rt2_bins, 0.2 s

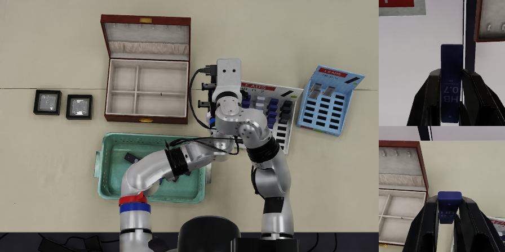R 447 -27 276, 85 9 -53, 7 -100 -5, 19. L 439 -25 232, 97 2 -23, -1 100 4, 19. Camera 1 35 1367, 28 1 -96, 3 -100 0

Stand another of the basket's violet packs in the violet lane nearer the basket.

0 128 128 128 127 128 128 229 128 128 128 128 128 128 235
